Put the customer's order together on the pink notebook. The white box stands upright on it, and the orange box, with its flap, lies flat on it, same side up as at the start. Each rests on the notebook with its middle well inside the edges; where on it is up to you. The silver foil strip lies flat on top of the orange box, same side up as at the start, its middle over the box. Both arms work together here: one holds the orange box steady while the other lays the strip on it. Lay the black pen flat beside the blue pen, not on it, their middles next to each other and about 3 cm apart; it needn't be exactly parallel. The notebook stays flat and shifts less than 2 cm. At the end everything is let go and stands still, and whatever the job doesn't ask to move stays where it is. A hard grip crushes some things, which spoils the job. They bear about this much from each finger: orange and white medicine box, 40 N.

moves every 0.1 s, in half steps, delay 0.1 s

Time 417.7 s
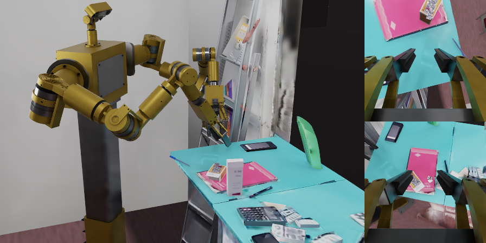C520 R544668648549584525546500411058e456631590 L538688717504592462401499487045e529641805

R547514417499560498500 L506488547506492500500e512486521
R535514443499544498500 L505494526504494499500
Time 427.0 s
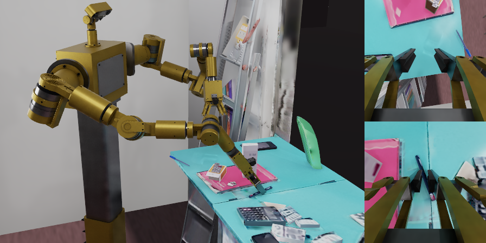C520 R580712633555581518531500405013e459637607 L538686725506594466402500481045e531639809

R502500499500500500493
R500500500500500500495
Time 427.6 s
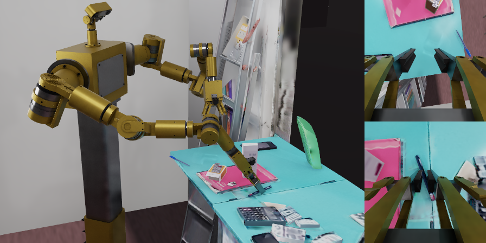C520 R579711633555582518531500405012e459637606 L538686725506594466402500481045e531639809

R447422512499474496500
R419442512498464494500
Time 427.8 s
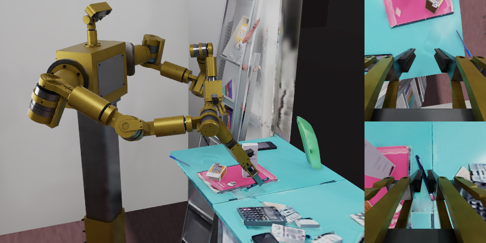C520 R576702636554581523538501407012e458638602 L538686725506594466402500481045e531639809

R392472519496456495500
R387486528496450495500
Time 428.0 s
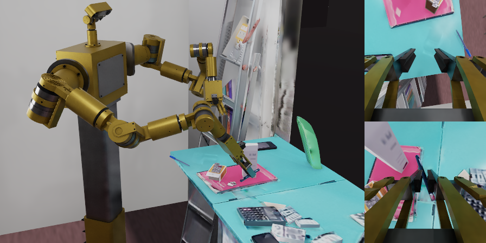C520 R566696639552580531552499414012e454641594 L538686725506594466402500481045e531639809

R390490537496448495500
R401496556497448497500
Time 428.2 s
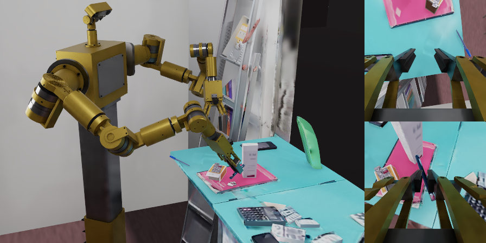C520 R554694643547579539568497426012e450645587 L538686725506594466402500481045e531639809

R409500573499446496500
R422502590499446496500
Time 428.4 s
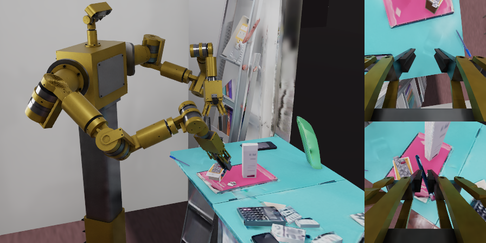C520 R543694650539579547581495442012e448646585 L538686725506594466402500481045e531639809

R431506599499446496500
R435506610499444496500
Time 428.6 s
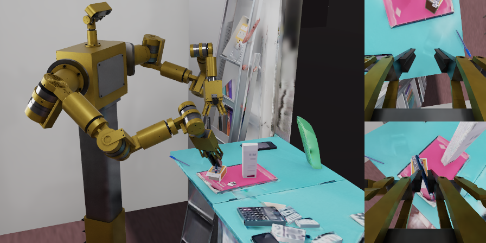C520 R535695659530579553591493460012e448647587 L538686725506594466402500481045e531639809

R436504612499444496500
R437502614501444496500
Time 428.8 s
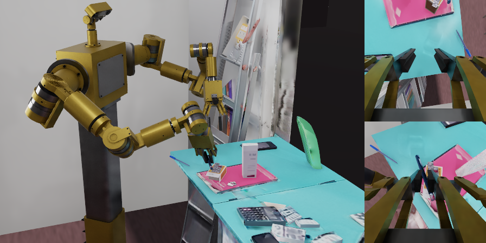C520 R527696670519580557598491480012e451646592 L538686725506594466402500481045e531639809

R436500612501444496500
R436502612499444496500
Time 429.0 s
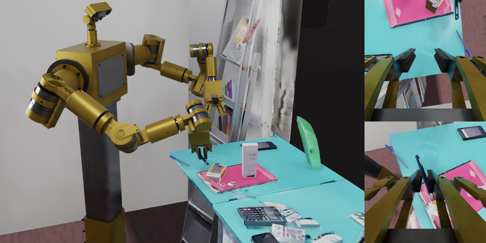C520 R520697681508580560599489501012e454644599 L538686725506594466402500481045e531639809

R437500614499444496500
R438508607499452496500
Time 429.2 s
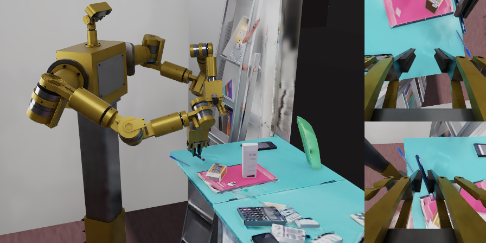C520 R514698692497580560597488522012e457641608 L538686725506594466402500481045e531639809

R442516599499460496500
R457524564499476498500
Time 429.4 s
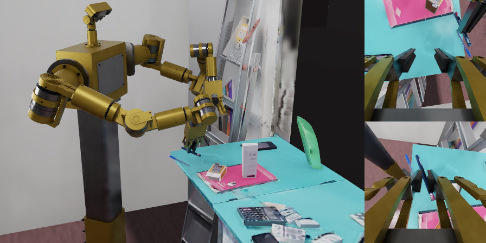C520 R508700702488581558591486538012e460638618 L538686725506594466402500481045e531639809

R473526537501492502500
R488520515
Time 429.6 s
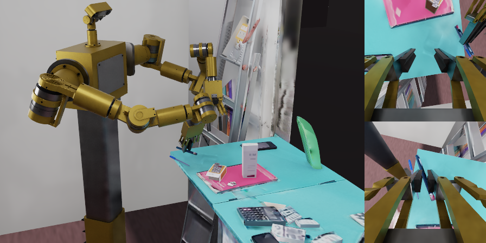C520 R504702707484581557588486544012e460637623 L538686725506594466402500481045e531639809

R494510506
hold
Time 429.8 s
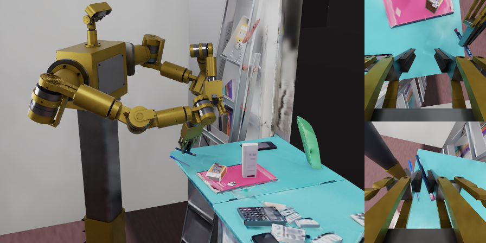C520 R503703708484581557589486544012e460638623 L538686725506594466402500481045e531639809

hold
hold
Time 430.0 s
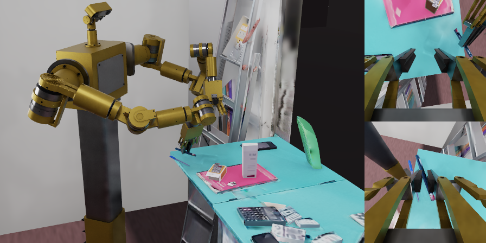C520 R503704708484581557589486544012e459639623 L538686725506594466402500481045e531639809

hold
R499520503500510500500
R497542503500520500500
R492546496500512500500
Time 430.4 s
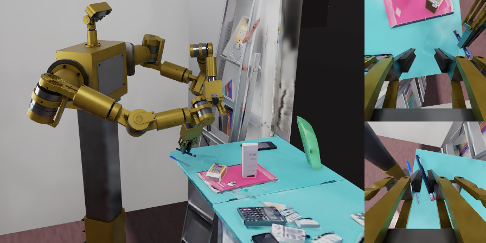C520 R503706710487581558591486540012e458642622 L538686725506594466402500481045e531639809

R494536494
R499518498500502500514
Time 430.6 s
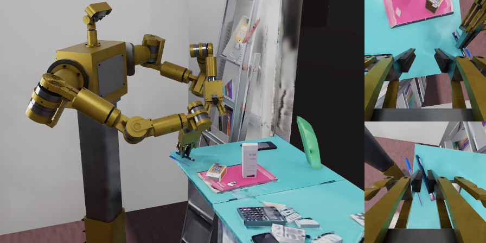C520 R502710709489580558592486537012e456647620 L538686725506594466402500481045e531639809

R501504502500502500509
R500500500500500500506
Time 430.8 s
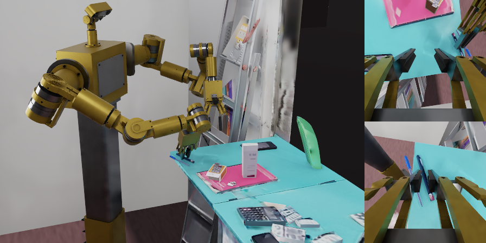C520 R502711709489580558592486536018e456647619 L538686725506594466402500481045e531639809

hold
hold
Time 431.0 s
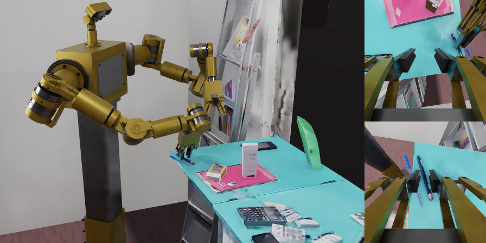C520 R502711709489580558592486536021e456648619 L538686725506594466402500481045e531639809

hold
R500476500
R500452500
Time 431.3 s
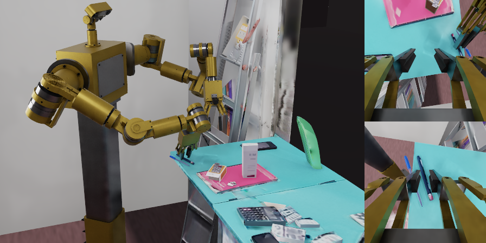C520 R502711709489581558592486536021e456647619 L538686725506594466402500481045e531639809

R494440466498516501539
R484438431496534506539
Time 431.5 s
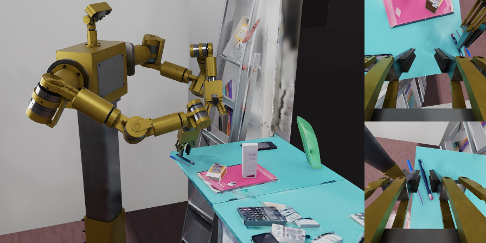C520 R501705709490581558593487534027e456646617 L538686725506594466402500481045e531639809

R476458392494546506528
R470470375492556507508
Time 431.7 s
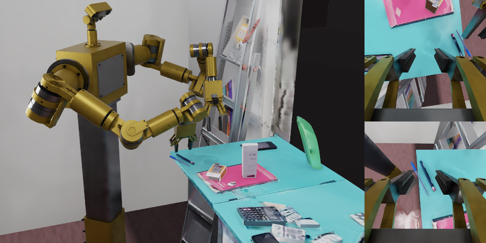C520 R499698701497581558598490519056e454648607 L538686725506594466402500481045e531639809

R467476365492558507500
R467474367492556507500
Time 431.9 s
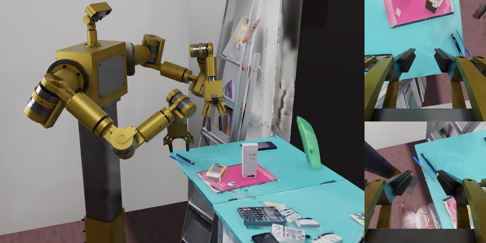C520 R496695689506583556600494498060e449651595 L538686725506594466402500481045e531639809

R471476370492554507500
R471474377492554507500
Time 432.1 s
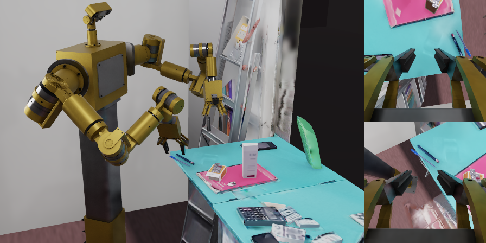C520 R492692676514584552597498477060e444651584 L538686725506594466402500481045e531639809

R479482406493540505500
R488486436494526502500
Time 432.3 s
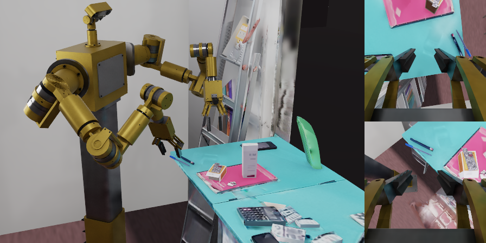C520 R489689664521586547591500459060e440650576 L538686725506594466402500481045e531639809

R495494468497514503500
R500496487
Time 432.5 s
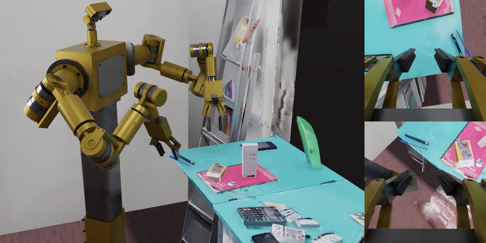C520 R488689659523587544588500452060e439648573 L538686725506594466402500481045e531639809

hold
hold
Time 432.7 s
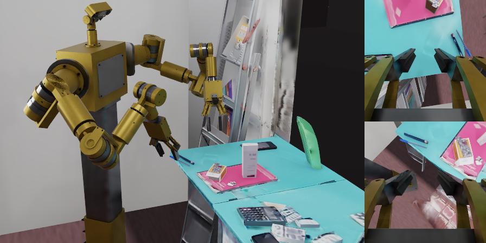C520 R488688659523587543587501451060e438648572 L538686725506594466402500481045e531639809

hold
hold
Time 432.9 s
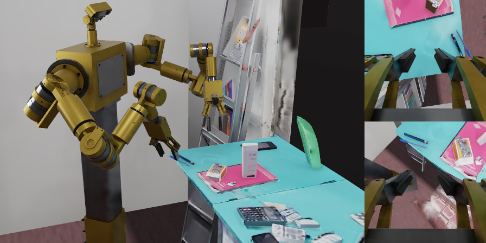C520 R488688659523587543587501451060e438648572 L538686725506594466402500481045e531639809

hold
hold
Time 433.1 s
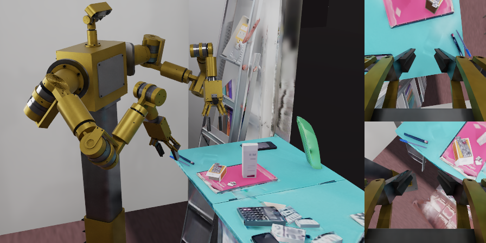C520 R488688659523587543587501451060e438648572 L538686725506594466402500481045e531639809

hold
hold
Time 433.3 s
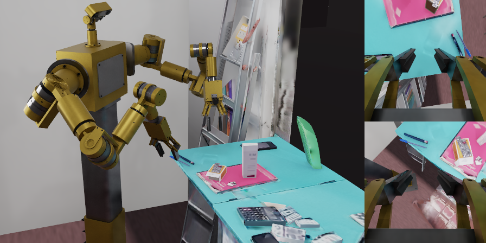C520 R488688658523587543587501451060e438648572 L538686725506594466402500481045e531639809

hold
hold
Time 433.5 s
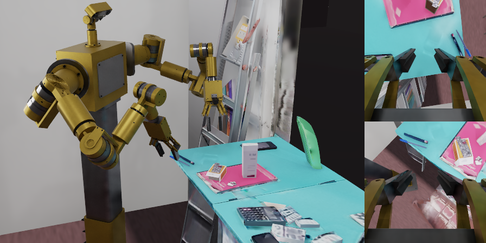C520 R488688658523587543587501451060e438648572 L538686725506594466402500481045e531639809

hold
hold
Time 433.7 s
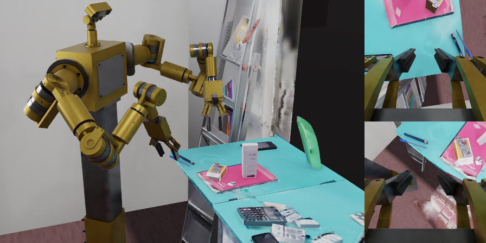C520 R488688658523587543587501451060e438648572 L538686725506594466402500481045e531639809

hold
hold
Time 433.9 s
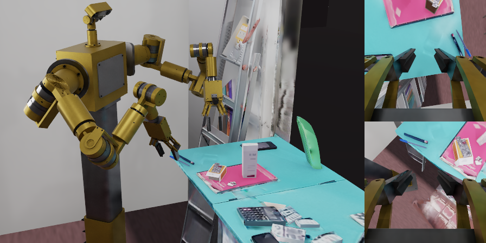C520 R488688658523587543587501451060e438648572 L538686725506594466402500481045e531639809

done
